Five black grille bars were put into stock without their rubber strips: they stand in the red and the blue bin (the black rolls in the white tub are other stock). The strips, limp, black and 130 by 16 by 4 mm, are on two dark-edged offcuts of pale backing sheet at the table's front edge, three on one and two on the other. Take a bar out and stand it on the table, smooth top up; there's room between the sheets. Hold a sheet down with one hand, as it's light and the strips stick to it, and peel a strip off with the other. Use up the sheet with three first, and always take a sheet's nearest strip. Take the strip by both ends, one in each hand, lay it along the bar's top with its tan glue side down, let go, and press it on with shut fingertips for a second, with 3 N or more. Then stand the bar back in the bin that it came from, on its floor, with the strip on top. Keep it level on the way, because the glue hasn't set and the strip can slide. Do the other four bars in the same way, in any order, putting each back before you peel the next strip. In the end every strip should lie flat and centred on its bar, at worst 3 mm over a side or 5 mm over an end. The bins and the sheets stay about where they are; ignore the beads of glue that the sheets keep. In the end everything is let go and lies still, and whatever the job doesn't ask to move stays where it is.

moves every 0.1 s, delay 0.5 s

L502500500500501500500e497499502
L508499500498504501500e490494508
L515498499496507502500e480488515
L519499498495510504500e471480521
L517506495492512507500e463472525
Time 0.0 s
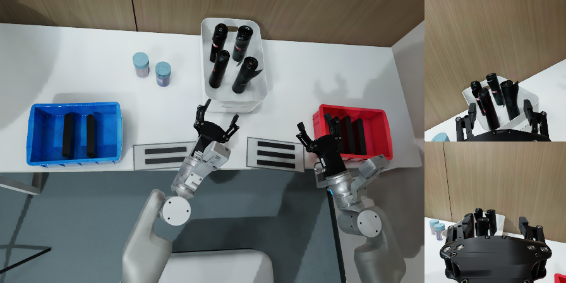C571 R585655319465493593406503465071e632667180 L527658322540495592590518461071e468664189

L508515493489512509500e458464525
L495523490486510511500e456457523
L478532487482507513500e456451518
L459536485480503513500e458447511
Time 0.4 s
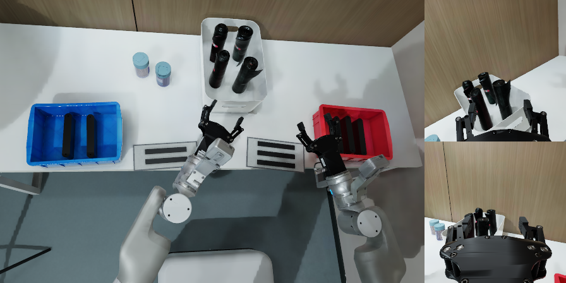C571 R585655319465493593406503465071e632667180 L532659321547500588587517454071e463660192

L442536483480499512500e462445503
L431534481479495511500e467447496
L426529479480492510500e472451490
L429521478483490507500e478457486
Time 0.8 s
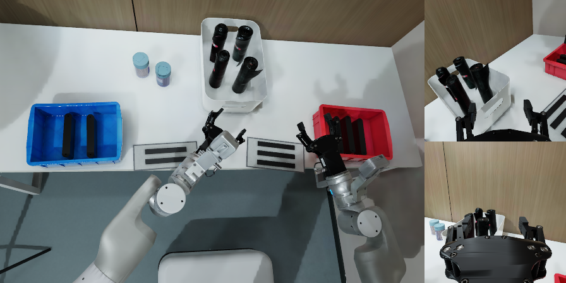C571 R585655319465493593406503465071e632667180 L534668317558523578577515438071e447646201

L437514478486490505500e483465485
L452508483489492503500e489475486
L471503490494495502500e494486491
L488500497e498494496
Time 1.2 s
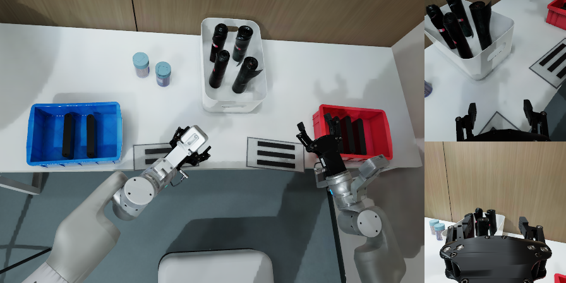C571 R585655319465493593406503465071e632667180 L511684309550555567577507436071e433626202

L498500499
hold
hold
hold
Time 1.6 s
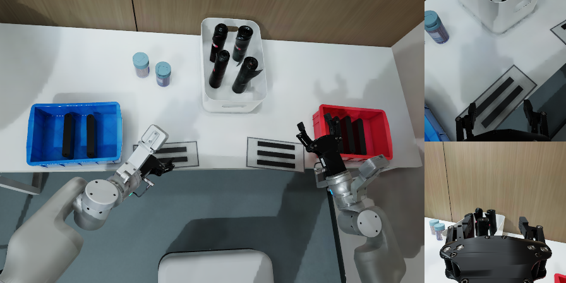C571 R585655319465493593406503465071e632667180 L489690301539570560584500446071e427613198

R498501501e501500502
R491503504498497501500e504498509
R481506508495495502500e508496518
R474510512493493501500e512493527
R470515514491491500500e515489534
R472521516488491498500e519484539
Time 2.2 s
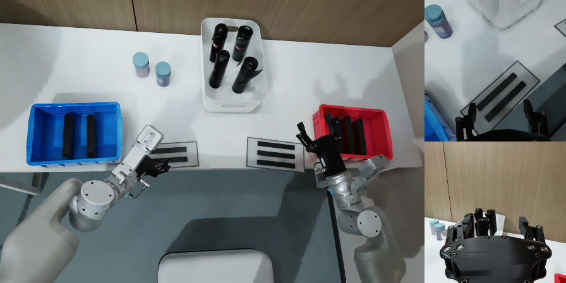C571 R585656319465493593406503465071e632667181 L487690301538571560584500446071e426612197

R478528517485492495500e521479543
R489534517484494493500e522473543
R505539519483497490500e524468542
R525543520481500488500e525462539
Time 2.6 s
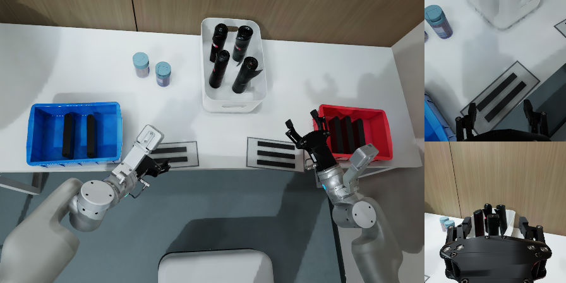C571 R576659322458499591410497458071e636664189 L487690301538571560584500446071e426612197

R547541522481503487500e525458535
R569537522482508485500e525455529
R586529521483512485500e524454522
R598519517483514487500e522455516
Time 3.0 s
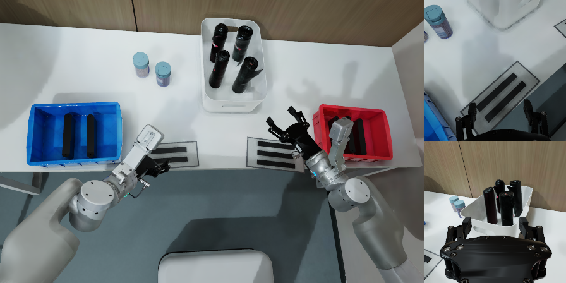C571 R569673328449523583414490450071e645655204 L487690301538571560584500446071e426612197

R606509513485517489500e521457510
R606500507487518491500e519460504
R599495501489518493500e517465500
R588490497492517494500e514470498
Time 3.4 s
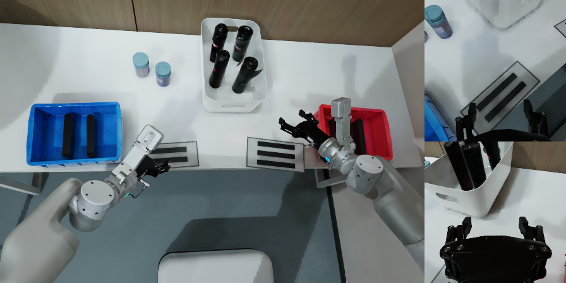C571 R590691335461554575409491459071e655639217 L487690301538571560584500446071e426612197

R573489494494514496500e511476496
R554490494495510498500e508483496
R532494496497506499500e504491498
R512497499e502496499
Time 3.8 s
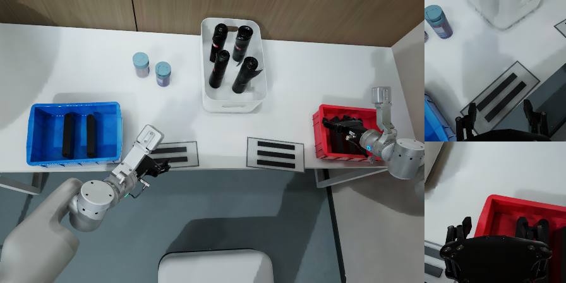C571 R630696337486574566401496483071e663623221 L487690301538571560584500446071e426612197

R503499500
hold
hold
hold
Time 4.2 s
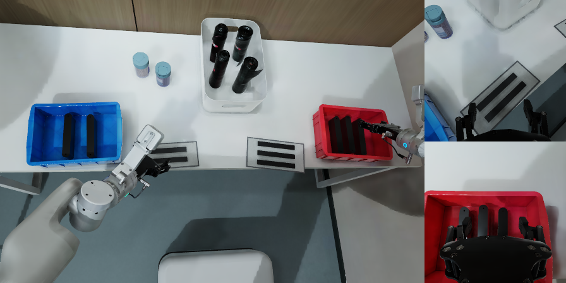C571 R658692334501580560400500502071e667614220 L487690301538571560584500446071e426612197

hold
R501508497500501500464
R501515494500501500464
R501522490500500500475
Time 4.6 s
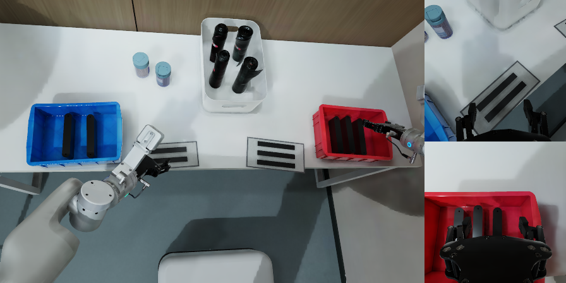C571 R658692334501580560400500502071e667613219 L487690301538571560584500446071e426612197

R500523490500500500493
R501526488
R500528487
R499526487
R499522488
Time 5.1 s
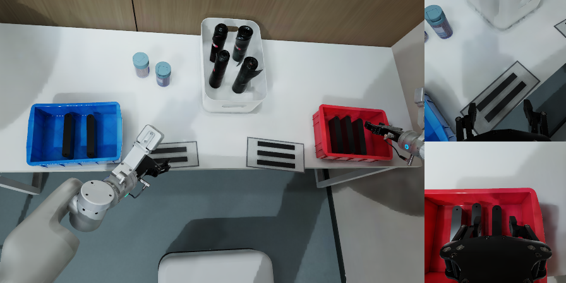C571 R658695333502579561400499503039e667614219 L487690301538571560584500446071e426612197

R498518490
R498517490
R499511494500500500474
R499505497500500500474
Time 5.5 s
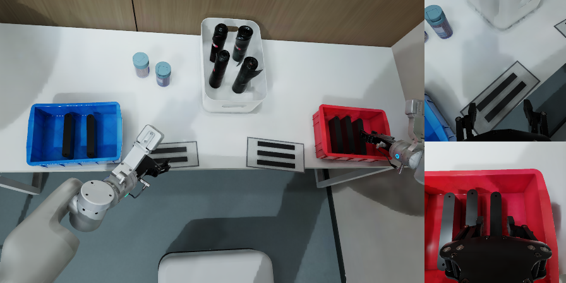C571 R659705329502579561400500504036e667617217 L487690301538571560584500446071e426612197

R499501499500500500483
R499501499500500500490
R499501499500500500490
R499501499500500500490
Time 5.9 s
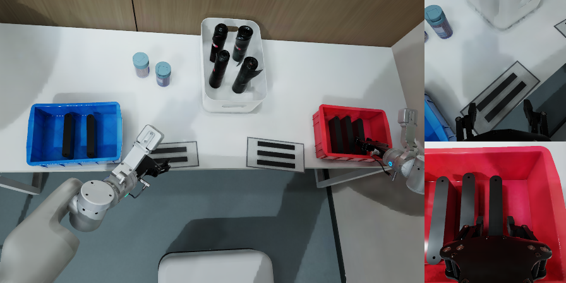C571 R659711326502579561400500504031e667619216 L487690301538571560584500446071e426612197

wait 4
R500492500
R500484500
R501466502
R501454504
R494453504502497500490
R486458501501494500490
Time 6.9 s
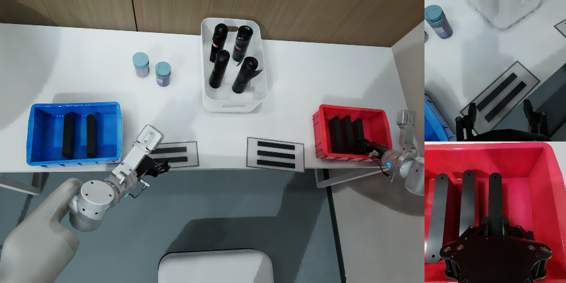C571 R658712325502580560400500504021e668618215 L487690301538571560584500446071e426612197

R471472497501489500490
R459483495502484500490
R449494490501481500490
R448497489500480500490
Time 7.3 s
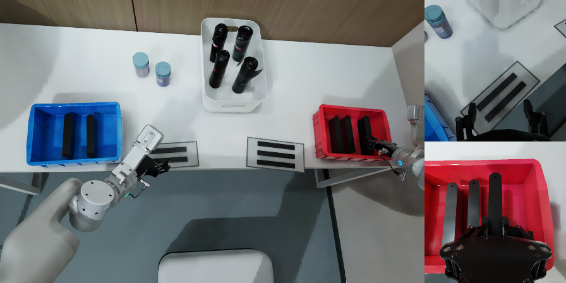C571 R657698324501580560400500502021e671614213 L487690301538571560584500446071e426612197

R446498489500479500490
R444497490501480500490
R444499491501479500490
R444500491500478500490
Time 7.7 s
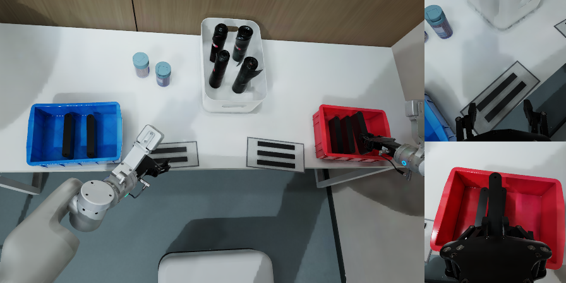C571 R644691322491580560401500485021e672611211 L487690301538571560584500446071e426612197

R445502493500479500490
R445502494501479500490
R446504495501478500490
R446505496500478500490
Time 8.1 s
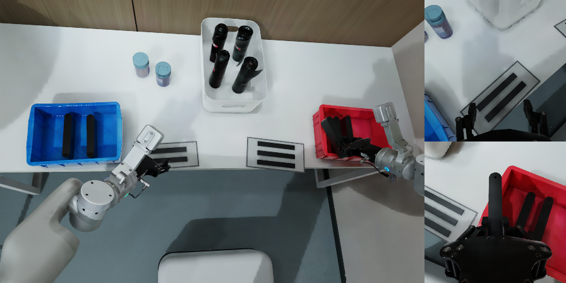C571 R622691317474580554410500456021e671611213 L487690301538571560584500446071e426612197

R446507498500477500490
R446507499501477501490
R447509500501477500490
R447511501501477500490
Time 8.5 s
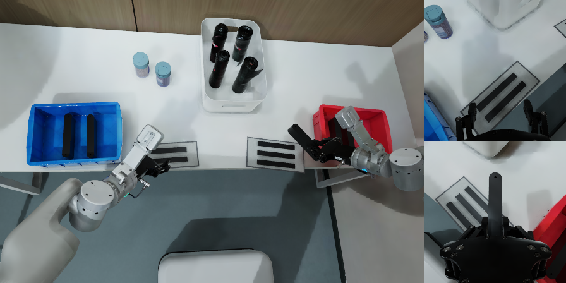C571 R597694313456580541431500427020e664613223 L487690301538571560584500446071e426612197

R446511501501477500490
R447511501501477499490
R450510502501478499490
R453509502501479500490
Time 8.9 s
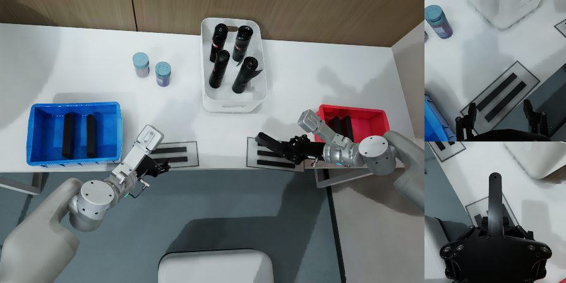C571 R574698311445580523460499409020e652615234 L487690301538571560584500446071e426612197

R467507502501485500490
R479506502501492499490
R493503503501497499490
R497500501
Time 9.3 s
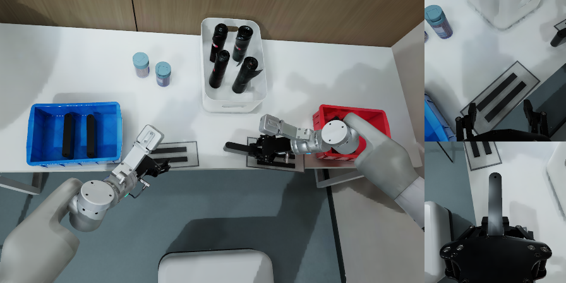C571 R552703310440580504493499400021e632618245 L487690301538571560584500446071e426612197

R501500502
R501499502
hold
hold
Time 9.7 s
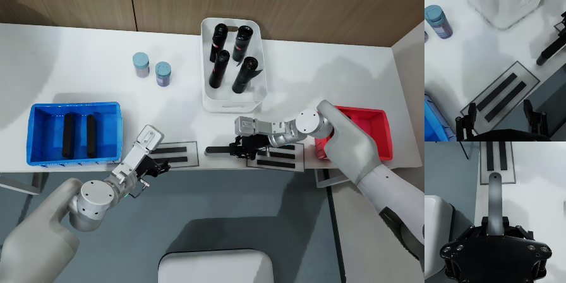C571 R542705310440580495507500400021e616620248 L487690301538571560584500446071e426612197

hold
R499506501
R499513501
R500517499
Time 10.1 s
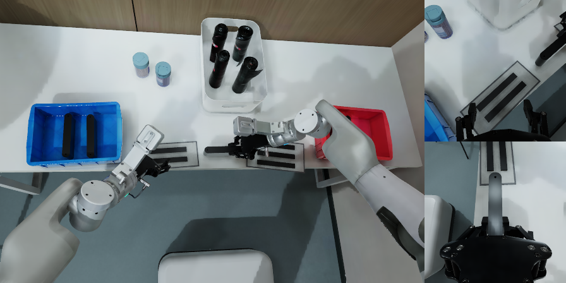C571 R542706311440580495508500400021e615621248 L487690301538571560584500446071e426612197

R501515499
R500511500
R500509500
R500506499
R501503499
hold
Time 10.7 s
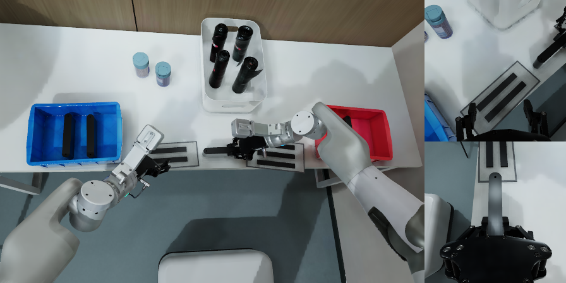C571 R542710311440580495508500400021e611623248 L487690301538571560584500446071e426612197

R502501500
R502501501
hold
hold
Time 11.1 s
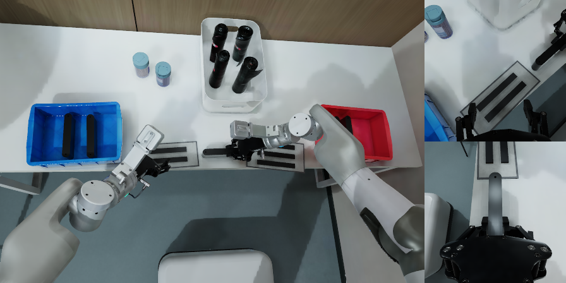C571 R542713311440580495508500400021e609625247 L487690301538571560584500446071e426612197

hold
hold
R499501499500500500516 L507501500501499499500
R499501499500500500516 L515502501
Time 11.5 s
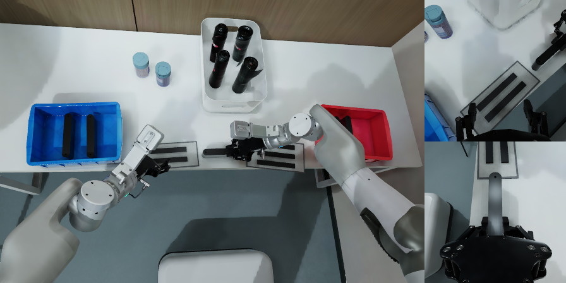C571 R542713311440580495508500400021e609625247 L487690301538571560584500446071e426612197

R500491499500500500513 L535507499502499498500
R500481501 L548509500504498497500
R509474503501500499500 L559512498504499496460
R516472501500501498500 L561512498504498496460
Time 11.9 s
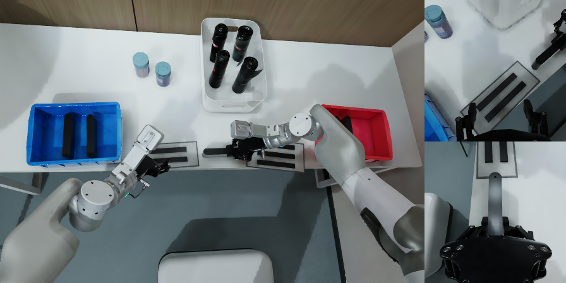C571 R542713311440580495508500400023e610624247 L487690301537570561585501447071e427613198

R536485499501503493500 L563512498504498496460
R549499497501504490500 L563512497504499496460
R558507495501504489488 L562512498505499496471
R558508495501504489488 L561513499505498496487
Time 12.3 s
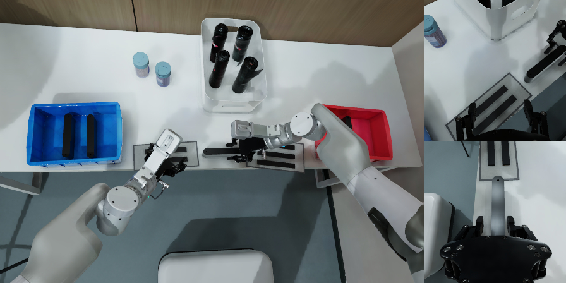C571 R543708310441580495508499400036e616621248 L502692302536565566587502451060e431619202

R558508494500505489492 L562513498504498496500
R557508494501505489500 L562512498504498497500
R555507495501504489500 L561512499505498497500
R553507495500504489500 L561512498505498496500
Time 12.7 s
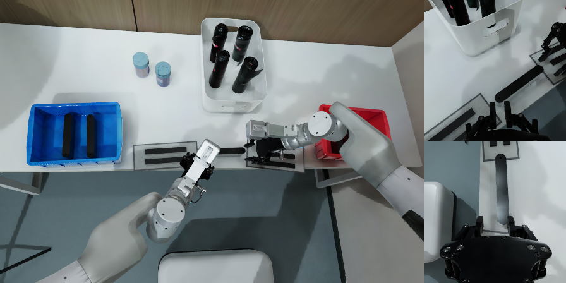C571 R561707308451587498503499400032e629615247 L526696303536558573589501454000e441631211

R538504497501503493500 L548518499503498497500
R525502499501502496500 L535524501502499498500
R511500500 L516526504
R504498501 L507525502
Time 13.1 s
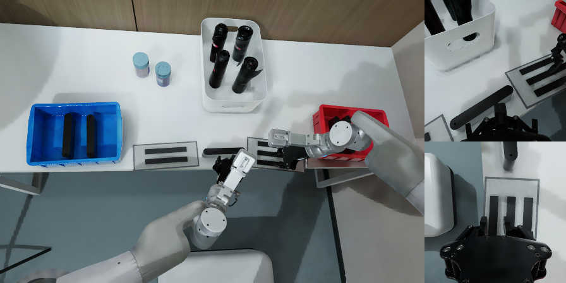C571 R584711304466594500497499400025e641610243 L549700303535551579591501458000e456643217

R500498501 L500514502
R501498502 L501506499
R501498502 L502501499
R501498502 L502501499
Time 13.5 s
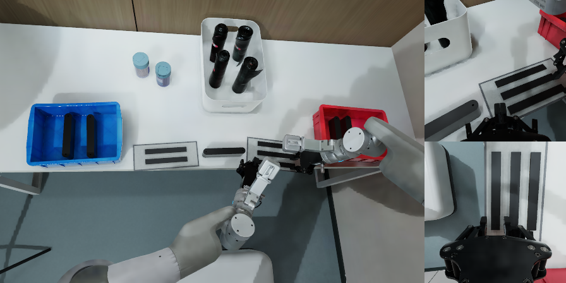C571 R595713303473596501494499400025e645609241 L563707304535546581592500460000e469650219

R501499501 L501501499
hold
hold
hold
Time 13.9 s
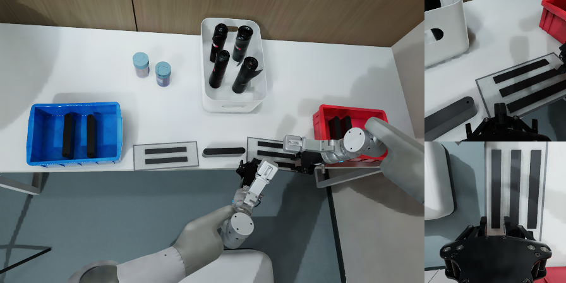C571 R596713303474596501494499400025e646608241 L563711304535547581592500460000e472651219

hold
R500508500 L501507499
R500516499 L501514499
R499518497 L500515499
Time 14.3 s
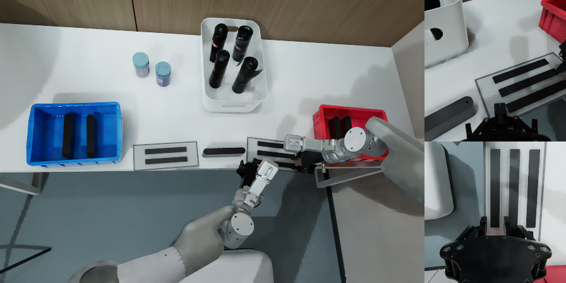C571 R596712303474596501494500400025e645609241 L563711304535547581592500460000e472651219

R499515497 L499512499
R499512499 L500509499
R498511499 L500508499
R498507499 L500504499
R498503498 L500502499
R499502498500500500486 L500502499
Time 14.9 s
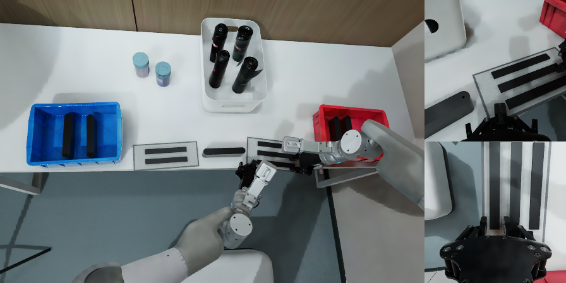C571 R596717303474597502493500400025e644611241 L563716304535546581592500460000e474653218

R499502498500500500486
R499502498499500500491 L499502499
R500502498 L499502499
R500502499
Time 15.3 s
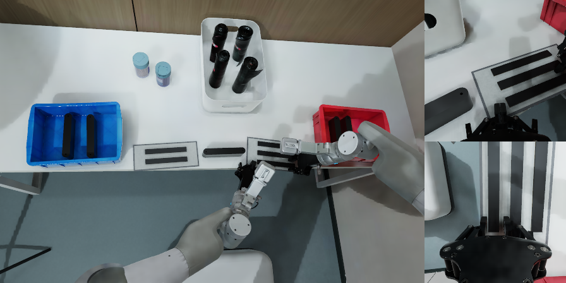C571 R596720304474597502493500400024e643612242 L564718304535546581592500460000e475653218

R500502499
R500501499500500500506
hold
R500502499
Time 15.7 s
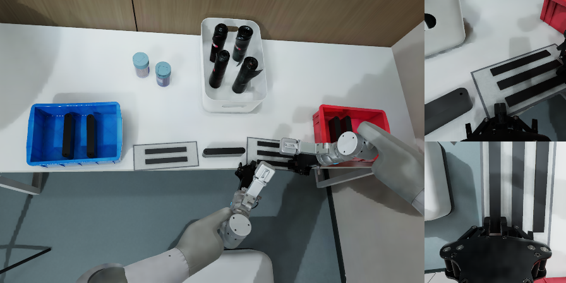C571 R596720303474596502493500400015e643612242 L564718304535546581592500460000e475653218

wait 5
R498495500
R497489500
R495483502
R494479504
R492476505500500503500
R491474505501500504500
R493470505501500506500
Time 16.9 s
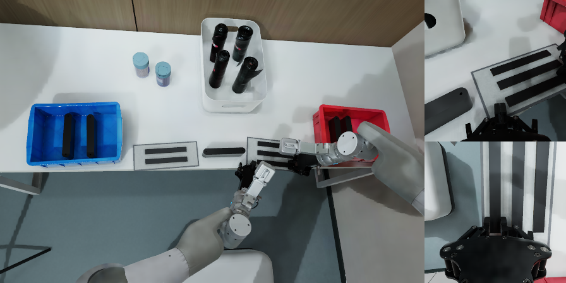C571 R596719303474597502493500400015e643612242 L564718304535546581592500460000e475653218

R494467504501500508500
R496470503501500509500
R497473501501500510500
R499483501501500506500
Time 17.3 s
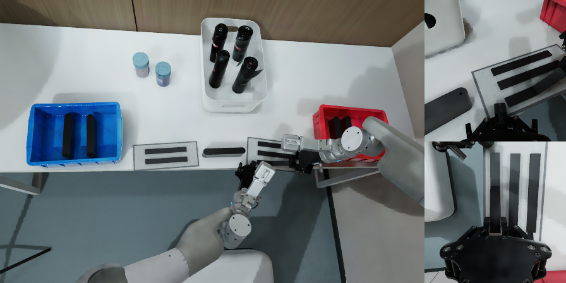C571 R593711304472596501493499400015e645608241 L564718304535546581592500460000e475653218

R500493502
R498497501
R499497501
R499497501
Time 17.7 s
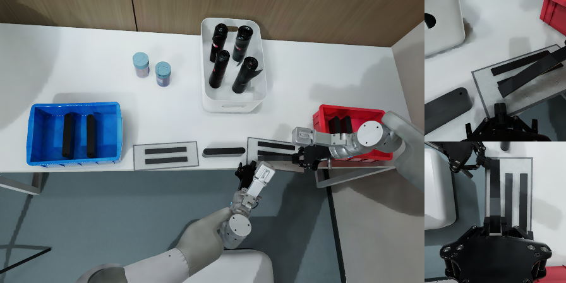C571 R592701304462592502494499400015e649605239 L564718304535546581592500460000e475653218

R499498502
R499498501
hold
hold
